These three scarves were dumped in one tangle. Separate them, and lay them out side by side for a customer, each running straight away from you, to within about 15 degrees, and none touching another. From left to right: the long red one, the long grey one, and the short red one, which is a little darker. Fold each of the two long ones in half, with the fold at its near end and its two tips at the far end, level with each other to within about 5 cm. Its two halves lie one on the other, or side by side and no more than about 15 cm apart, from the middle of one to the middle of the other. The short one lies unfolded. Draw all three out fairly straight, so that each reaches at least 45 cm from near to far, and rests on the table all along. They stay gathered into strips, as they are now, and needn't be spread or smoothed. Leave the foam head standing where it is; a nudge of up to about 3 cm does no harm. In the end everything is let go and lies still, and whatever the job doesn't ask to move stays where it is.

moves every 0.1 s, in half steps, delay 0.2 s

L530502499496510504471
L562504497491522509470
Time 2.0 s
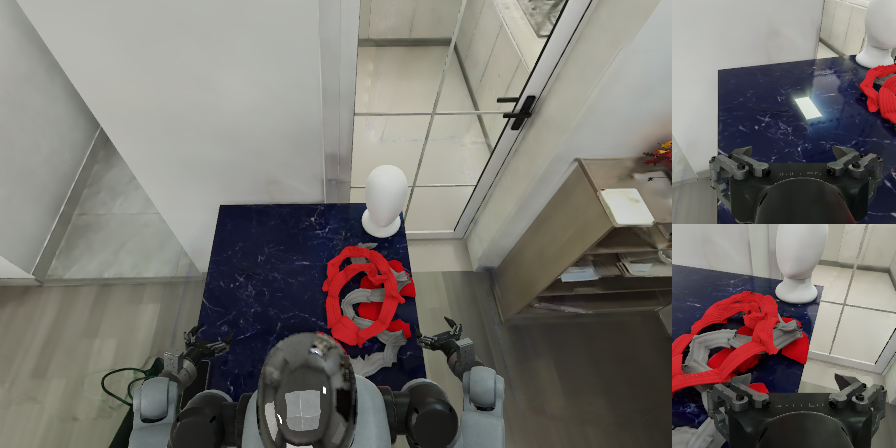C557 R575796349476559577596500529102e572755204 L406793347525555580596498472102e405748198

L563502500492522507478e432472520
L561502499492522507494e422468526
L568508494488524510500
L563502496492520507500
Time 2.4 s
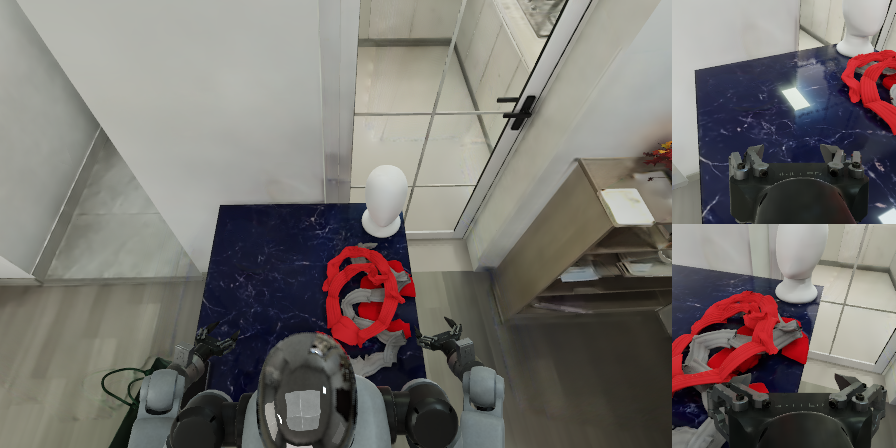C557 R575796349476559577596500529102e572755204 L416794348532561572591501459073e394745202

L564500498494522508500e423478551
L568504498491524509500e378440582
L561504495491522509500
L560508492491522509500
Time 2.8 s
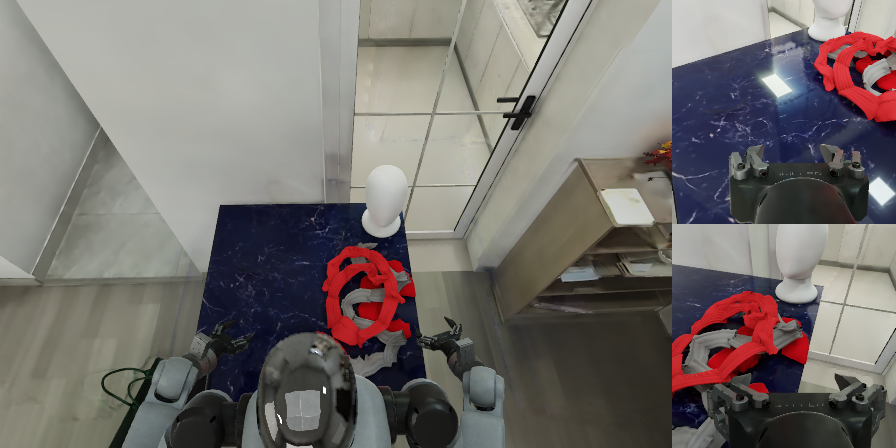C557 R575796349476559577596500529102e572755204 L430795348539567563584503445073e378739214

L571506493489524508500
L559506494491522509500e408422638
L557506493493522510500e433430647
L566508493490524511500
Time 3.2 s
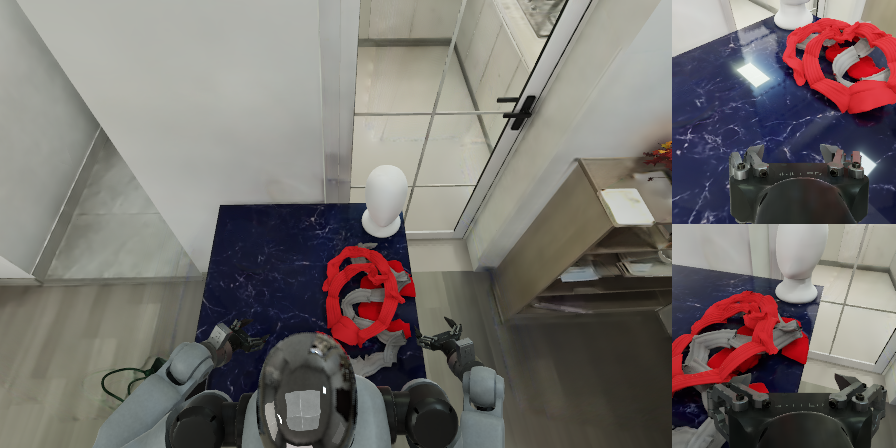C557 R575796349476559577596500529102e572755204 L442796348543573552574504433073e357724239

L557504497491522509500
L552504499493522510500
L561508499490524511500
L548508497492522512500
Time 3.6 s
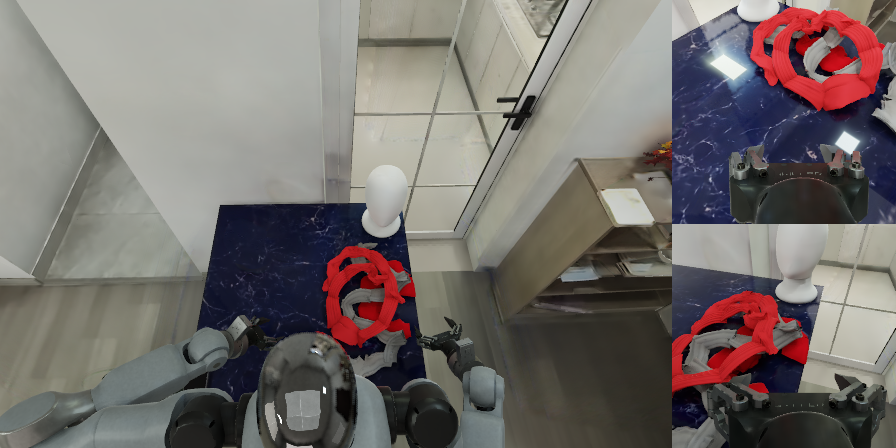C557 R575796349476559577596500529102e572755204 L454797347546578542565502424073e350708269

L554506500496514507500
L565506499498508504500e567460625
L573506497499508502500e574472620
L571506497498508504500
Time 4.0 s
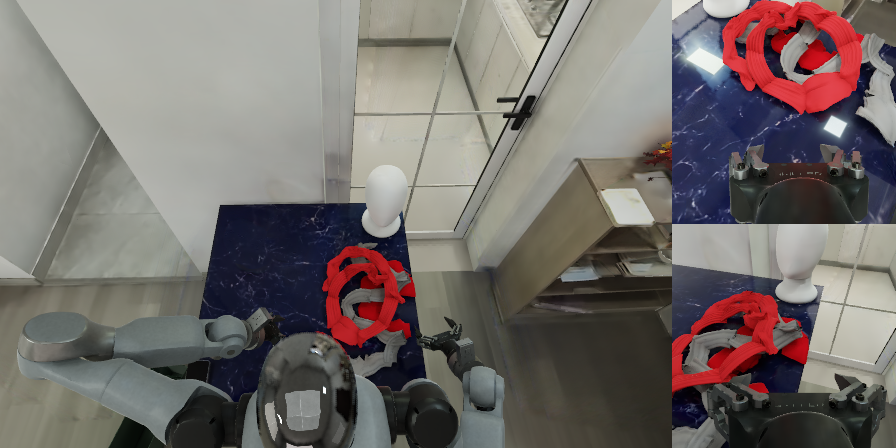C557 R575796349476559577596500529102e572755204 L468798347546583532555502416073e361686307

L572506498496508503500
L574504499497508501500
L573506501499506502500
L573504501498508504500
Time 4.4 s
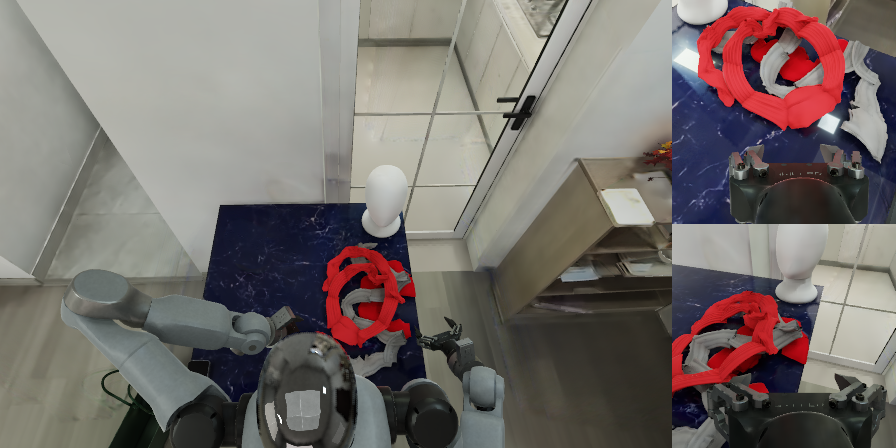C557 R575796349476559577596500529102e572755204 L482799346546584528551501414073e376683327

L574504499497508501500
L572504503499506502500e570518553
L573506501498506504500
L569504501499506502500
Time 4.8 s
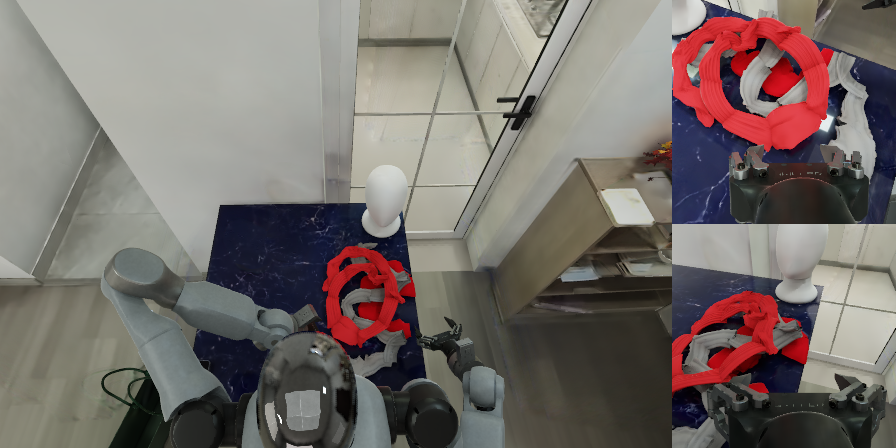C557 R575796349476559577596500529102e572755204 L497800346545586524547500412073e391684340

L545502505
L535502502497504501500
L536502500
L535502502
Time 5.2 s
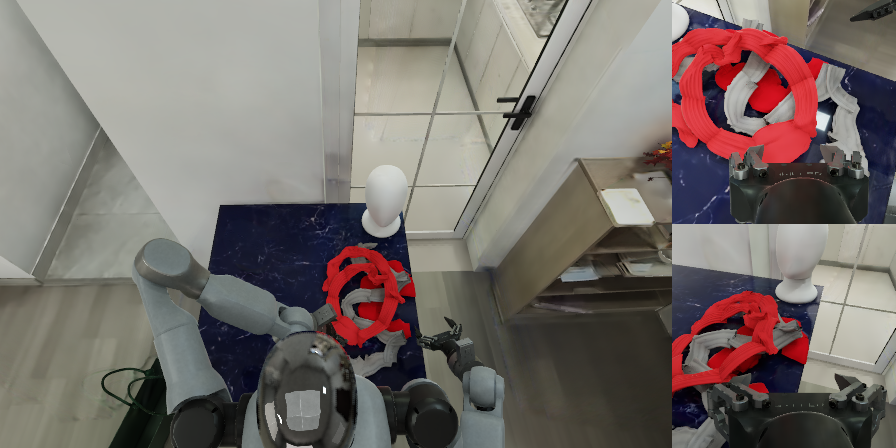C557 R575796349476559577596500529102e572755204 L506801346545586522544500410073e401686346

L528504498500502500500
L524502501
L520502501499502502500
L515502501
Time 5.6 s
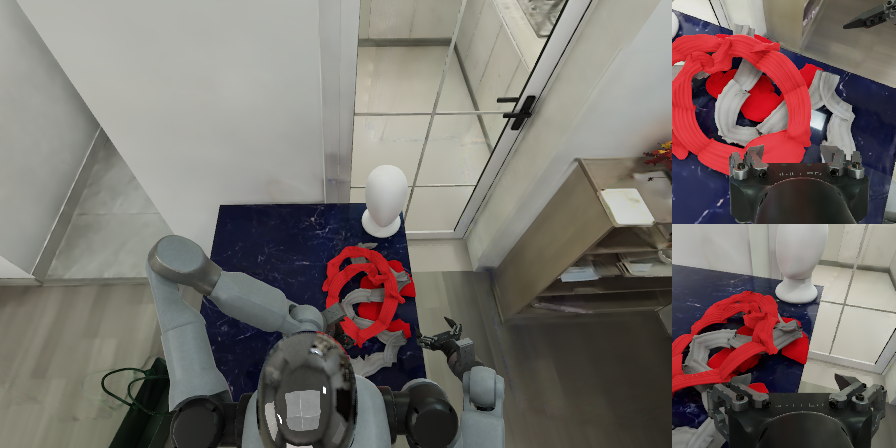C557 R575796349476559577596500529102e572755204 L513801346545587521542500409073e407687349

L513500500
L513502497
L513502497498502499500
L513502497
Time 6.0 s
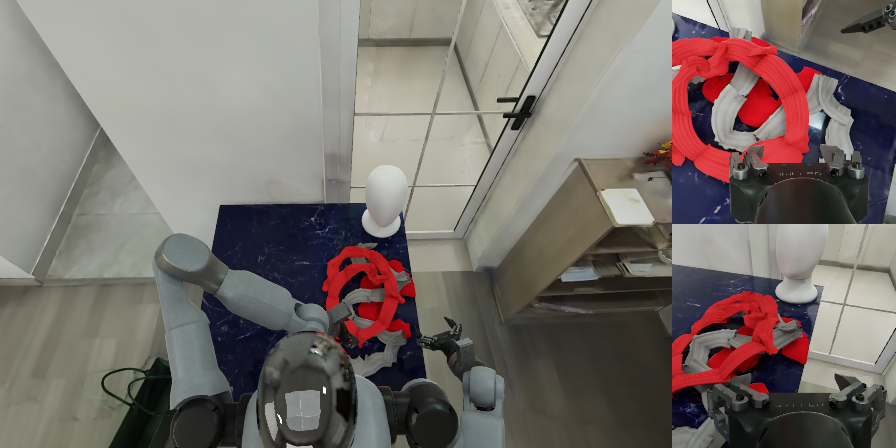C557 R575796349476559577596500529102e572755204 L516801346545587521542500409073e410687350

L508500502
L505500498
hold
hold
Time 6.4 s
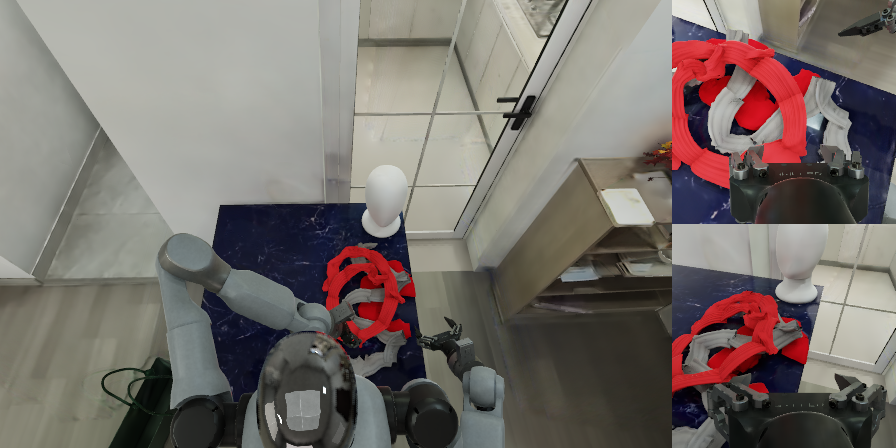C557 R575796349476559577596500529102e572755204 L517802346545587520541499409073e412688351

hold
L521522508489500499495
L538544517481500497495
L547552531480498495500
L530534524487498495500
L521534520492498498500
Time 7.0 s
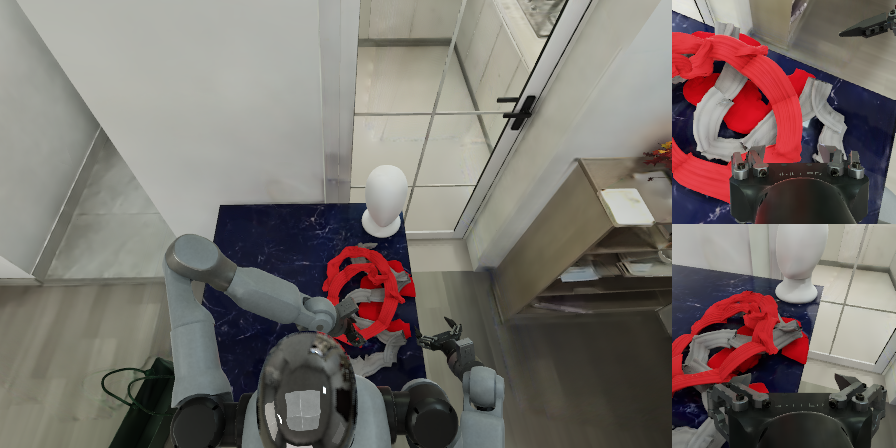C557 R575796349476559577596500529102e572755204 L523807347547588511540490409069e414692352

L523536512494498499500
L522538509
L513526509
L511522505
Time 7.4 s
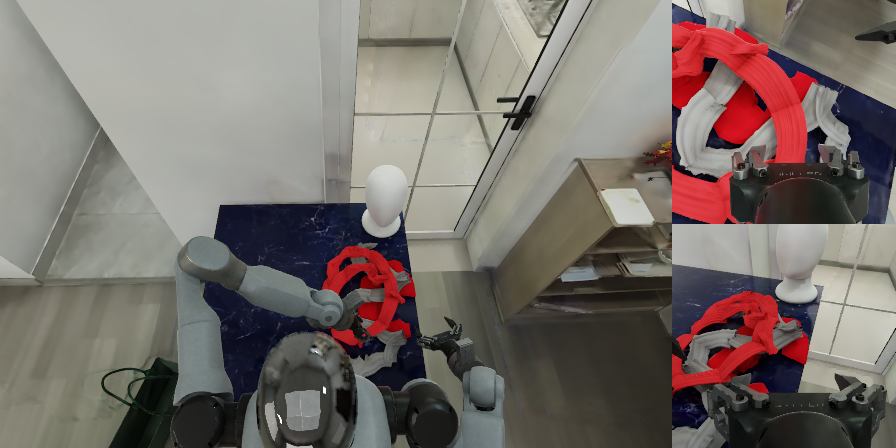C557 R575796349476559577596500529102e572755204 L528814350548587506541483410069e418698354

L510520503
L509520500
L508516502e516500504
L506514501e514498503
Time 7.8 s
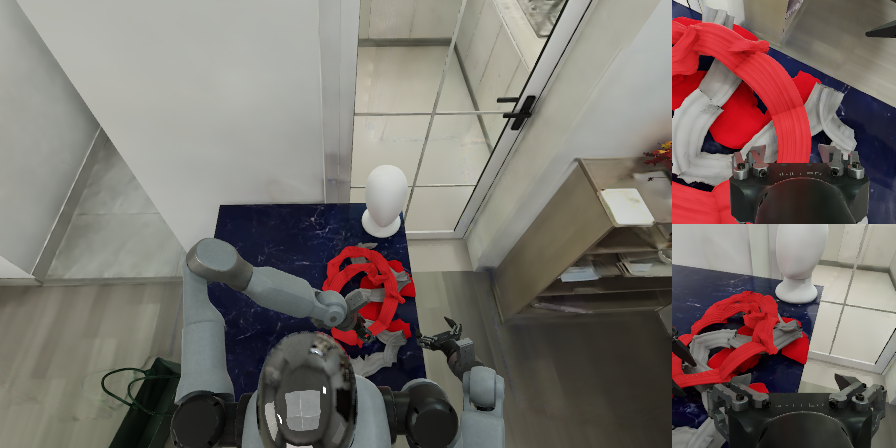C557 R575796349476559577596500529102e572755204 L530819350548587506542483411069e421701355

L504510504
L504510504
L504512500
L503510499
